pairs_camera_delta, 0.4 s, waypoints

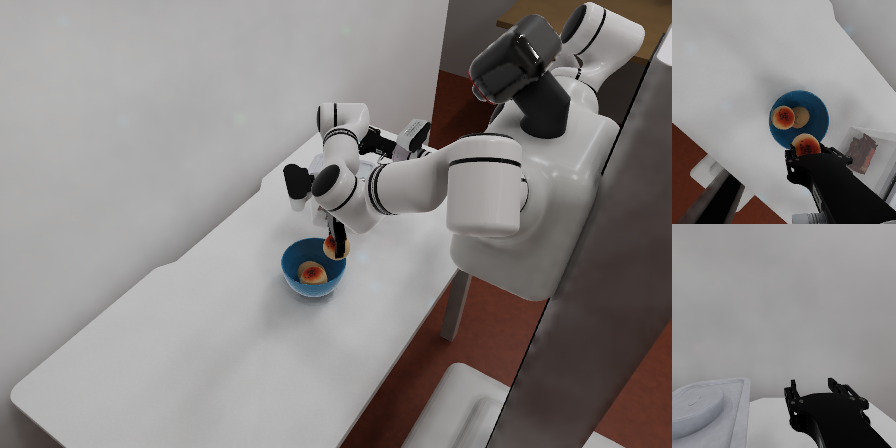R 40 -233 1466, -82 -38 43, 57 -61 55, 62. L 0 42 1231, -1 70 72, -24 -70 68, 50. Camera 1006, 0 -72 -70

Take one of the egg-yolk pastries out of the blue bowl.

L: position x=+93 y=-13 z=+39 rotation rx=+7.2 ry=+0.0 rz=+1.3 grip=-7
